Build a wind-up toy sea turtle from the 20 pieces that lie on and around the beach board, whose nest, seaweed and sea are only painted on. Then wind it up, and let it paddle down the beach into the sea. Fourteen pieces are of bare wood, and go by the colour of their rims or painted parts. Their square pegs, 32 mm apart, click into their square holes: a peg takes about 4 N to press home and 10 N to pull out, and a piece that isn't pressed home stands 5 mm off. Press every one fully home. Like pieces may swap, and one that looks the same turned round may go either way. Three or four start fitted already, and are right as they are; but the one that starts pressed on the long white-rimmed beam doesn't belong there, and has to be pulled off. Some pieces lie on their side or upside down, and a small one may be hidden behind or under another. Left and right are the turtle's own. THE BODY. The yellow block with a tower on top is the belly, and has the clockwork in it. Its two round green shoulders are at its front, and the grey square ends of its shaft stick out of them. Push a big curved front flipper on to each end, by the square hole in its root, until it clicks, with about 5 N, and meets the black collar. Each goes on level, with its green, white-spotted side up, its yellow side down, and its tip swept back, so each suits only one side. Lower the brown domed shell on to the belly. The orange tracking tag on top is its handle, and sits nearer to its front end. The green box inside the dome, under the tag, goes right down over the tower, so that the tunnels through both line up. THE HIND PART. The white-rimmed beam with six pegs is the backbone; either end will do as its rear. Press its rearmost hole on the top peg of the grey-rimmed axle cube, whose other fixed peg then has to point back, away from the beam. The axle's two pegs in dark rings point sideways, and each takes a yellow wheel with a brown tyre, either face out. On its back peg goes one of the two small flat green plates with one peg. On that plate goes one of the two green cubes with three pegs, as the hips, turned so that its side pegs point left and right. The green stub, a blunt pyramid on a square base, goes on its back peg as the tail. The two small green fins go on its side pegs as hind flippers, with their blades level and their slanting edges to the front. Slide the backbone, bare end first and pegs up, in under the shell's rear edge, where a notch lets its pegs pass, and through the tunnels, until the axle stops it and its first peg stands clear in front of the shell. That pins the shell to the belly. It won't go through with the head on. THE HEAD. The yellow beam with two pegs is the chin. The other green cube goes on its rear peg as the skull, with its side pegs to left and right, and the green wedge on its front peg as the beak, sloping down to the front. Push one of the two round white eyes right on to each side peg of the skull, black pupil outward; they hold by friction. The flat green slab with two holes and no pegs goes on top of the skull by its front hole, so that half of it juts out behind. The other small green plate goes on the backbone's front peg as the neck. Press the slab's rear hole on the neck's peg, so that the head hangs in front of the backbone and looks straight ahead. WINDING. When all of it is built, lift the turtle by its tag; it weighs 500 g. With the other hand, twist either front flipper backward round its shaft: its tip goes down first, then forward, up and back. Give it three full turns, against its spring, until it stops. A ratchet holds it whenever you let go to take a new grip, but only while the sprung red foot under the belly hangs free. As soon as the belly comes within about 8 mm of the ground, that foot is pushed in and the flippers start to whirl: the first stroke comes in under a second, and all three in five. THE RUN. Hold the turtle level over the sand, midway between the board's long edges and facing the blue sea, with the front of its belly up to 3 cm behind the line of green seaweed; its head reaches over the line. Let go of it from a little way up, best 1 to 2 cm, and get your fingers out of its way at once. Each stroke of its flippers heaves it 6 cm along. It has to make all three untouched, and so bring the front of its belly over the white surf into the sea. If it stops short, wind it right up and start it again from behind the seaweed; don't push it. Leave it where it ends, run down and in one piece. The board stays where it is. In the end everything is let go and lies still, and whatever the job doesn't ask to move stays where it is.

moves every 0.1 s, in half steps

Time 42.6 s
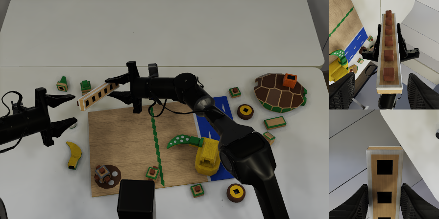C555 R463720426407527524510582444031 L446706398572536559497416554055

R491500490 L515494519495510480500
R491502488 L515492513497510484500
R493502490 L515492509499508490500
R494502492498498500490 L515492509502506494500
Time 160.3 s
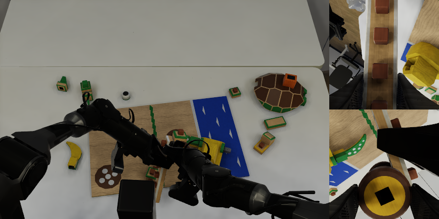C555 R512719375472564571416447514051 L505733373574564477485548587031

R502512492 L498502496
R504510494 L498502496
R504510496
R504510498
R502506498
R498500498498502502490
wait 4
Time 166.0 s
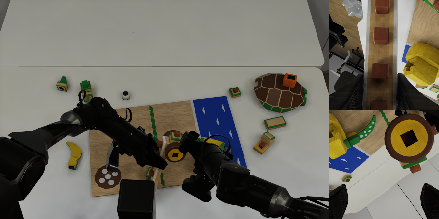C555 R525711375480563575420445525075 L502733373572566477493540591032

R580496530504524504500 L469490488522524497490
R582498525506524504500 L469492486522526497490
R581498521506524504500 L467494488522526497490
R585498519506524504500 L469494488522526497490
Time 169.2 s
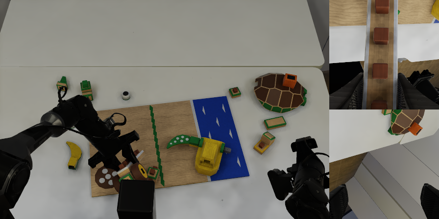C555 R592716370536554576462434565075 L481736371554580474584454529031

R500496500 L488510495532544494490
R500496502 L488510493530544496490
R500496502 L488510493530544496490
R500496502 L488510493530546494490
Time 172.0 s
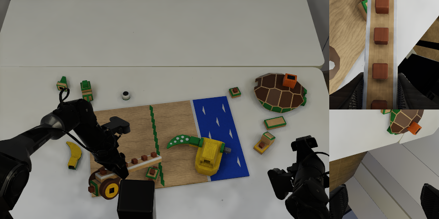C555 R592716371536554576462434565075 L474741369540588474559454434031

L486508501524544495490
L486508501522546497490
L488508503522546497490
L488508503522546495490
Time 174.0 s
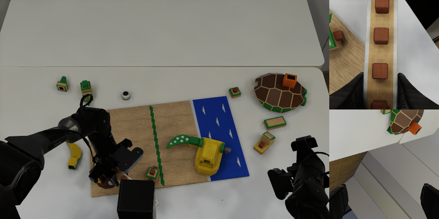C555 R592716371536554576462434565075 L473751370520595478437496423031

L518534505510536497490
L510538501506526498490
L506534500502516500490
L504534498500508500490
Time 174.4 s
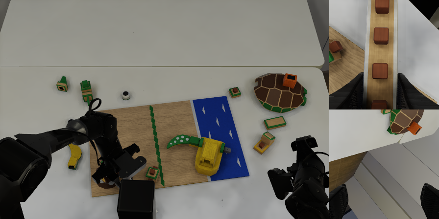C555 R592716371536554576462434565075 L475756370519596479426500433031

L504530496
L504528498
L502526498498498500490
L502524498
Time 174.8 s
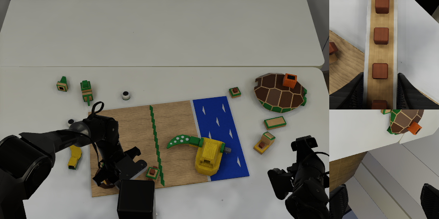C555 R592716371536554576462434565075 L475760370518596479425500434031

L502520498
L502516498
L502510498
L502508496
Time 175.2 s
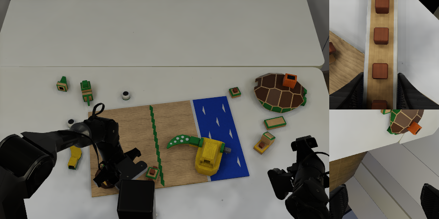C555 R592716371536554576462434565075 L475761370518596479425500434031

L502508496
L502508496
L500504498
L500500500
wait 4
L500500500498498500525
L500500500498498500525
L500502502500498500520
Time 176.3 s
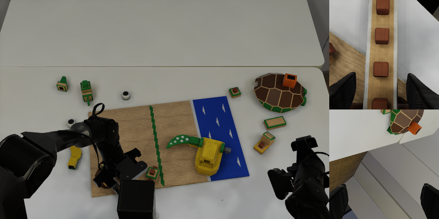C555 R592716371536554576462434565075 L475761370518596479425500434053

L500502502
hold
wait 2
R485504511497502510500 L498490504
R469506522493504520500 L494478506
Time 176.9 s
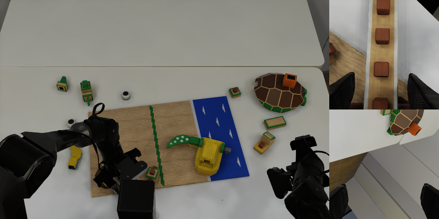C555 R591716372535555576463434565075 L476760370518596479425500434055

R448512535490506533500 L492462508
R434516540488508539500 L488450509502498500500
R448514529492506531500 L488458507
R445516525490508531500 L472458508504492500500
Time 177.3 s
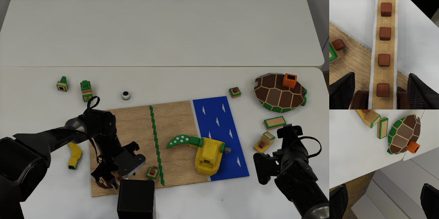C555 R582718378526565571476433570075 L475754371520596479426501432055

R437520528486508533500 L458454508506488500500
R441516525488508531500 L456458508506488500500
R435520522488508529500 L448460505510484497500
R427524520486508529500 L442462503516480493500
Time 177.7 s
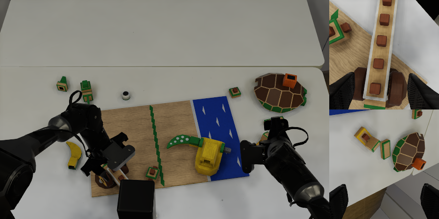C555 R572721382518574565489436576075 L468746373524596486433506426055

R429522518486508529500 L444466503518478493500
R427524516484508529500 L444472495520478493500
R423524514482508529500 L441476483520478493500
R421524512481508527500 L441480475518480493500
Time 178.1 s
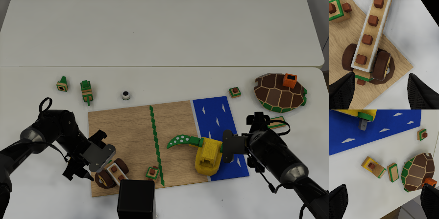C555 R559725386509582557500443582075 L458740372529596499443516419055

R418526509481510527500 L446486471518480495500
R416528505481510525500 L450492469518480495500
R414528503479510525500 L452496467518480495500
R414528499479510525500 L464500474516484497500
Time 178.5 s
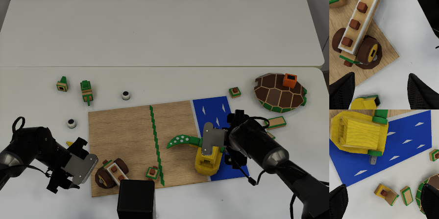C555 R545730387500588547510453588075 L449738366531595511453525415055

R414528495479508523500 L477502483512490497500
R413528493479508523500 L483502489510492499500
R442518493485506515500 L488502495506494500500
R441518491485508515500 L494502498
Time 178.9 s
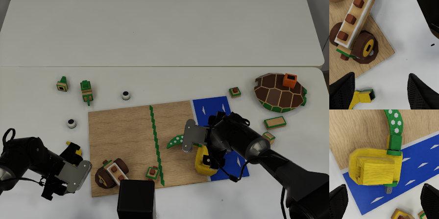C555 R533734387493592538517464592075 L447738363531594516456529415055

R433522488483508515500 L496504500
R421526486479508517500 L498504500
R443518487485506513500 L498504500
R443518485483506513500
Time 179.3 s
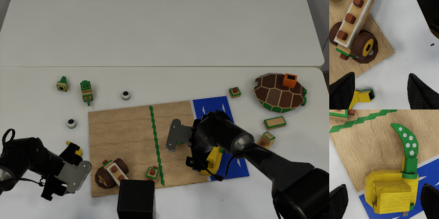C555 R522738385487595529522474594075 L447738363531594516456529415055

R435520482481508513500
R423524478479508515500
R416528471477508515500
R418528469477508515500
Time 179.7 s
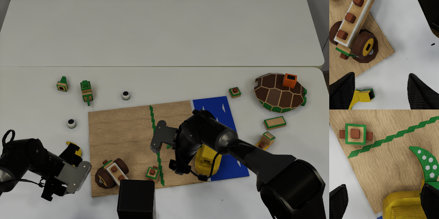C555 R510743382482597519526486596075 L447739363531594517457529415055

R424526470477508513500 L498500500498500502500
R449516479485506511500
R459518486488506509500
R463518492492504508500
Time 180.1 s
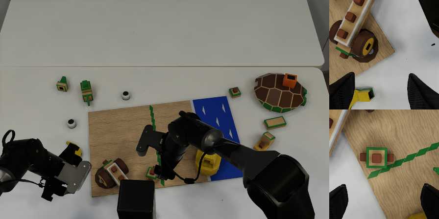C555 R501747379478597510529496596075 L447739363531594517458529414055

R464518494494504508500
R468516498496504508500
R474508499498504508500
R482508501500504506500
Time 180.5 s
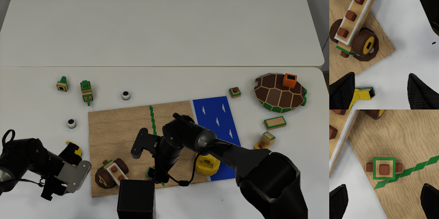C555 R498750378477597507530500595075 L446738364530594517457529415055

R488508499
R492510498500502504500
R496514498
R498512496
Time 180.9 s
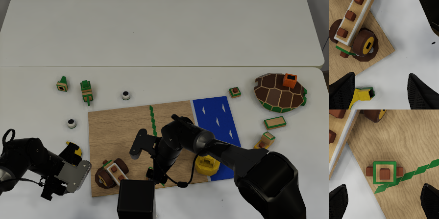C555 R497752378476597508531500595075 L446738364530594517457529414055

R498508496
R498504498
hold
R500498500
R500492502
R500492500
R500494500
R500494500
R498494498
R498494498
R500494500
R500494500
R498494498
R500494498
R500494500
R498494500
R498494498
R500494498
R492520500
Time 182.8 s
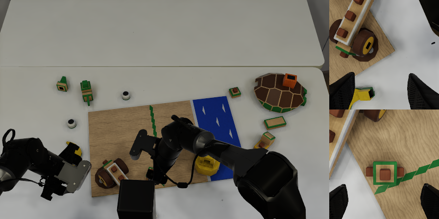C555 R497752378476597508531500595075 L446738364530594517457529414055

R488542501
R484554503500500502500
R488540501
R490534501
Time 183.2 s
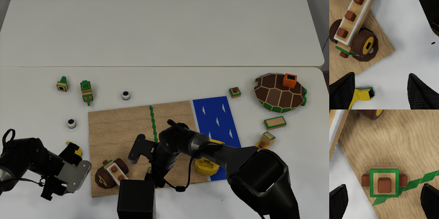C555 R495760378476597507531501595075 L446738364530594517457529414055

R490528501
R490528501
R492526500
R494518500
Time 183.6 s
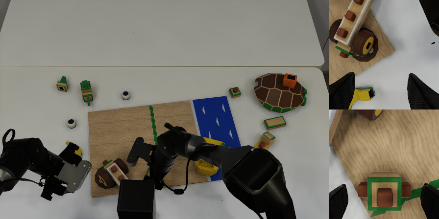C555 R494764379476597507531501595075 L446738364530594517457529414055

R496514500
R494514498
R494514498
R496510498
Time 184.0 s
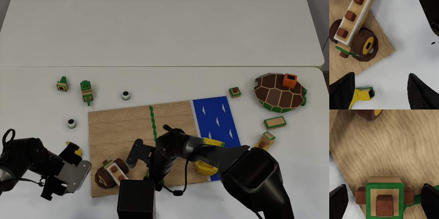C555 R493766379476597507531501595075 L446738364530594517457529414055

R498506498
R500498500
R500492502502500502500
R500492502502500502460
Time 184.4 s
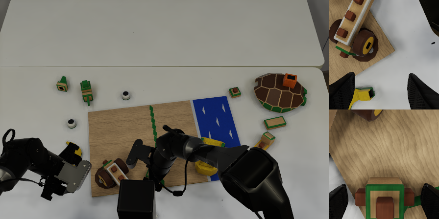C555 R493767379476597507531500595068 L446738364530594517457529414055

R498494500502500502460
R498494500502500502460
R498494500502500502460
R498494500502500502460
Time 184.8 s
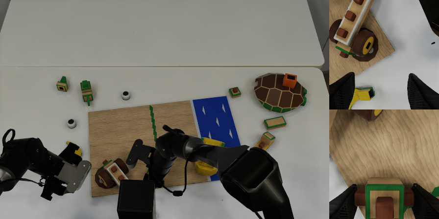C555 R493767379476597507531500595053 L446738364530594517457529414055

R498494502502500502460
R500494502
R500494502
R500494502
R498494502
R498494502
R500494502
R500494500
R498494500
R498496500
hold
R500496502
R500496502
hold
hold
R498496500
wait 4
R500486502
R502474504
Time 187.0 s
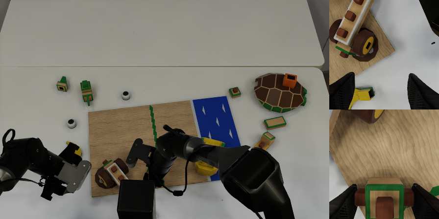C555 R493765379475596508531500595053 L446739364530594517457529414055

R506458506500504500490
R508446508
R521442517498516496490
R536442526496526496490
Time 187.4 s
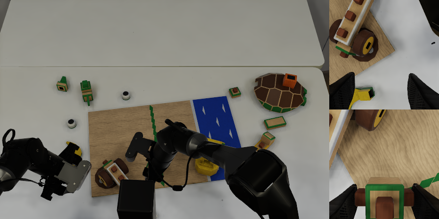C555 R494757380475596509534500594053 L446739364530594517457529414055

R552450535494538496490
R560456541494546496490
R566460540494548496490
R566460540494550496490
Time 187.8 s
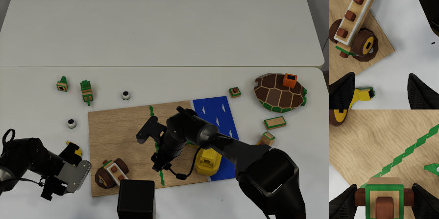C555 R502750386479597512555502583053 L446739364530594517457529414055

R568460538496550496490
R570460536496550494490
R572462534496550496490
R572462532496550496490
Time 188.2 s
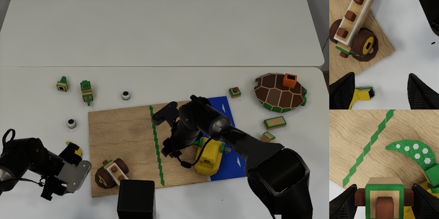C555 R513744392485598515576502565053 L446739364530594517457529414055

R572462528496550496490
R574460526498550496490
R573460524498550496490
R575462522498550496490
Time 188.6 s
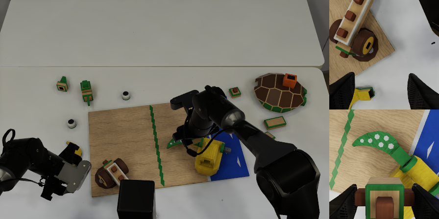C555 R523738396491598517591501542053 L446739364530594517457529414055

R577476518498552496490
R579490512496552494490
R575504518498552496490
R573518520500550496490
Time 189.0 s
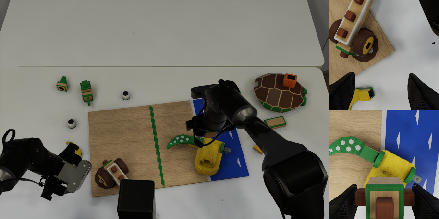C555 R534736399497598519599500515053 L446739364530594517457529414055

R573526520502550496490
R573530520502550498490
R573530516502550498490
R575532514502550498490
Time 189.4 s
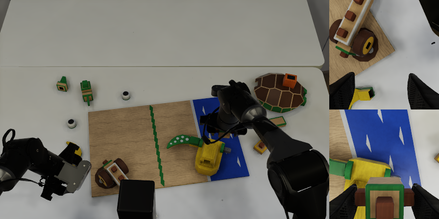C555 R545741401503598519599499488053 L446739364530594517457529414055

R575534512502550498490
R575534510502550498490
R574536506502550496490
R574538502502550496490
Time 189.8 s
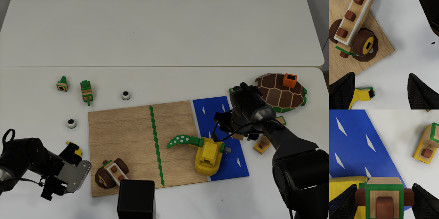C555 R556745402510598520592499461053 L446739364530594517457529414055

R574538500502550498490
R576536498502550498490
R570538496502544498490
R560538497502538498490
